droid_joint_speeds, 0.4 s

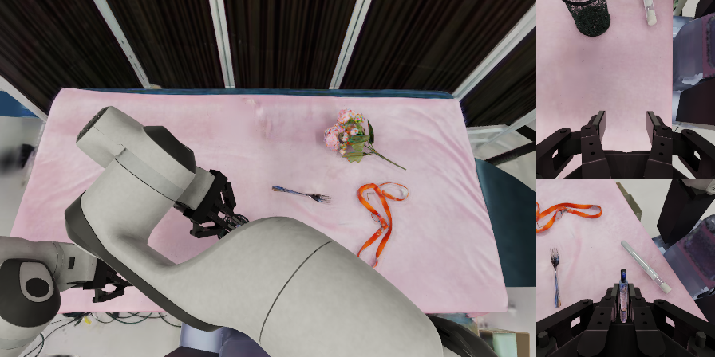R joints 26 39 33 -78 -29 76 123, 425 141 237, -16 -55 -82, -96 29 0, 10. L joints 2 -19 34 -165 -19 139 80, 297 363 139, 10 -40 -91, -97 -24 0, 46. Camera 303 38 867, 35 6 -93, 17 -99 -1

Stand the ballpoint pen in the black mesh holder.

[0.04, 0.21, -0.07, -0.04, -0.07, 0.24, 0.07, 1.00, 0.00, 0.00, 0.00, 0.00, 0.00, -0.01, 0.00, 0.46]
